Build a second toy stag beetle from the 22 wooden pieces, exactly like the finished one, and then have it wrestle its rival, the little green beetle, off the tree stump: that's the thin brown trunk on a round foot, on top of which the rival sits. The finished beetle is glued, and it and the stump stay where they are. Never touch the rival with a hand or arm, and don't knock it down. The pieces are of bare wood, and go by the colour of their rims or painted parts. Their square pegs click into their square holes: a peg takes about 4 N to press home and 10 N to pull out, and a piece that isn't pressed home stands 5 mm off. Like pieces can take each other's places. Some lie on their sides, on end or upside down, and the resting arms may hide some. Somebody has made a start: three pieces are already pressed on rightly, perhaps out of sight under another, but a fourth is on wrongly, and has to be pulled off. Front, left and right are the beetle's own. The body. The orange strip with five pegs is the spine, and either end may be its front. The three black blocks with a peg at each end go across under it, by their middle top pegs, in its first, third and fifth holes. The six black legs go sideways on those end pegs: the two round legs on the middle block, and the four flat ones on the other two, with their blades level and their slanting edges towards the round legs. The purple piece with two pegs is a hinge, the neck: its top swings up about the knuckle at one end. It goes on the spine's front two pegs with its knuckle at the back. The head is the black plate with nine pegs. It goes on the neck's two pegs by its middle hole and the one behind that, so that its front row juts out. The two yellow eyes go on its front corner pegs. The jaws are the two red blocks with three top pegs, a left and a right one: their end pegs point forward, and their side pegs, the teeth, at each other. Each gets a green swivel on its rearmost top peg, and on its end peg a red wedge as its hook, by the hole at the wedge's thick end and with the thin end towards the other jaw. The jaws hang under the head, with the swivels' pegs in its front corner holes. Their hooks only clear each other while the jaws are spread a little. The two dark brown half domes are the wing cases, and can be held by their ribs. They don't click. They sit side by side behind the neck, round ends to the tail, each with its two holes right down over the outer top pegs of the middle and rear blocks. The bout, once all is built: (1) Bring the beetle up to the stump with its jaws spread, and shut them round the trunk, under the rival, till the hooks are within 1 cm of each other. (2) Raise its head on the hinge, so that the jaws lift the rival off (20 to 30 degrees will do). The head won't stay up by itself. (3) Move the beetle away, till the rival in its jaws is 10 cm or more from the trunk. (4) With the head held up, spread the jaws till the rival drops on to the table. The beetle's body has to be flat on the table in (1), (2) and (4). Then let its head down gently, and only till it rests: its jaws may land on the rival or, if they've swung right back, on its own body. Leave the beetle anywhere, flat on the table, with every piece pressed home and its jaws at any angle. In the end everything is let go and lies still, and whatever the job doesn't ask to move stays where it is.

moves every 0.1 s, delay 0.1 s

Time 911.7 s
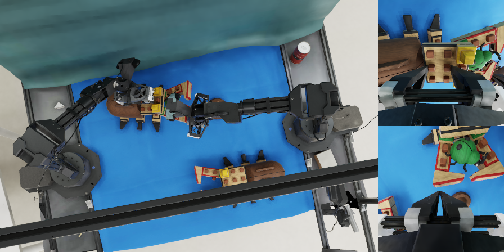C578 R499816321480598510518493598000 L456824340543590498590457494045

R490501503 L504501495
R493500503 L505501495500503500490
R492498502 L504500495
R491500502 L504501495500503500490
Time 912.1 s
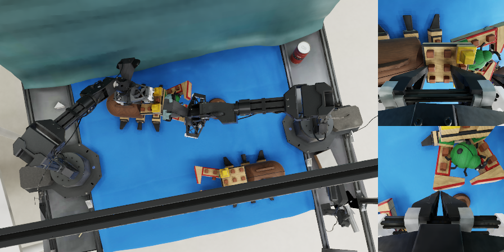C578 R497817322482598511518492598000 L456824340543590498590457494045

R493499502 L504501495500503500490
R494498499502501500500 L504501495500503500490
R495498497502502500500 L504501495
R495498493502503501500 L504502494500503500490
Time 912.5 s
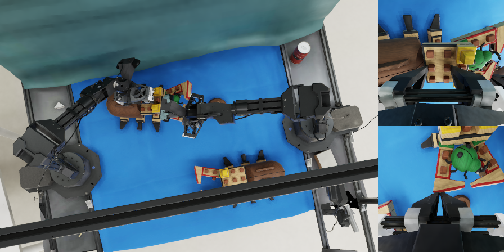C578 R495817322483598512519491598000 L456824340543590498590457494045

R496498491502501501500 L504501495
R494496490502501502500 L504501495500503500490
R495498491503502501500 L503502494500503500490
R494497491503503502500 L504501494500503500490
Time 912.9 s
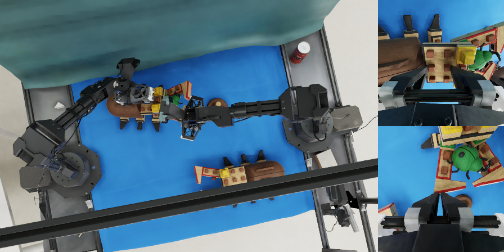C578 R495818320483598514523490597000 L456824340543590498590457494045

R494499491503503501500 L504501494
R494499491503502501500 L504500495500503500490
R494499490503502501500 L504500496500503500490
R494498492503503501500 L504501495
